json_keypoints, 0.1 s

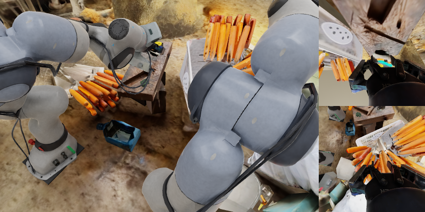R 581 -265 387, -8 43 -90, 98 19 0, 53. L 534 164 274, 69 9 -72, -10 99 3, 63. Camera -156 -339 958, 50 35 -79, 57 -82 0
{"right": {"points": [590.8, -317.2, 494.4, 545.0, -272.2, 386.7, 616.6, -258.3, 386.7]}, "left": {"points": [451.6, 152.4, 360.3, 529.7, 204.8, 275.0, 538.2, 122.3, 272.4]}}

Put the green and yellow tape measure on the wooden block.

{"right": {"points": [590.6, -317.2, 494.5, 545.2, -272.1, 386.7, 616.2, -258.4, 386.8]}, "left": {"points": [451.7, 157.1, 342.0, 529.7, 188.3, 253.5, 533.4, 145.2, 252.2]}}
